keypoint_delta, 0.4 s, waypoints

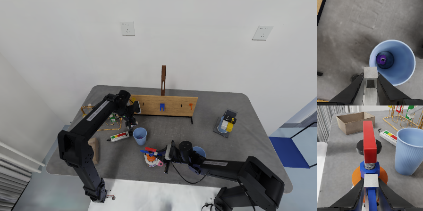R -6 730 296, -89 37 25, 27 0 96, 16. L -135 672 463, 35 93 13, 28 3 -96, 16. Camera 845, 1 75 67, 100 -1 0

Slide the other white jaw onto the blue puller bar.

R499500499505499516496499485 L456533472564438421592447391
